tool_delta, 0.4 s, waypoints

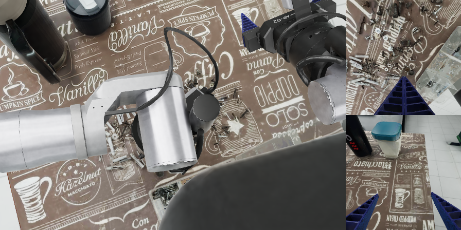R 182 768 359, -31 57 76, 92 -3 39, 103. L -22 834 89, 0 100 -1, 74 -1 -68, 3. Camera 896, 0 98 19, 100 0 0

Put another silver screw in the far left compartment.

L482524492498498461497
